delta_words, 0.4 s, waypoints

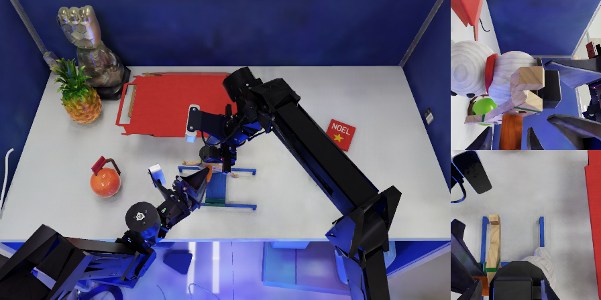R -34 662 401, -57 82 2, 4 0 100, 41. L -45 700 360, 63 0 78, -1 -100 0, 25. Camera 846, 0 85 52, 100 0 0

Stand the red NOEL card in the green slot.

R right 38 up 23 away 18 tipnear 2 cw 8 tipright 2 open 1 L left 40 up 5 near 23 tipaway 1 cw 2 tipleft 6 open 1
